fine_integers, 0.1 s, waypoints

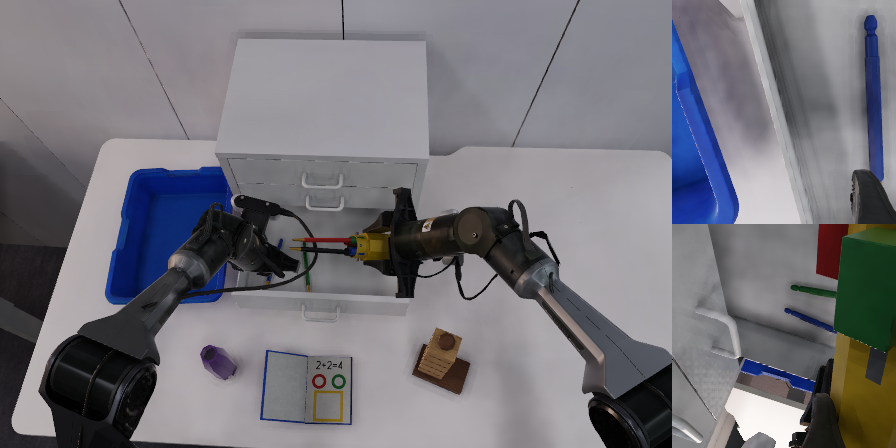R 344 -20 272, 24 63 -74, -95 -1 -32, 44. L 361 180 167, 21 -5 -98, -26 -97 -1, 21. Camera 1 7 1014, 46 4 -89, 2 -100 -4
34445,-1987,27235,-18225,16094,3256,4390,36091,18034,16703,30771,-4044,3369,2103

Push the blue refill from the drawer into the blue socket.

34157,-2157,26098,-18670,16122,3337,0,36717,17473,16988,30593,-3826,3772,2190
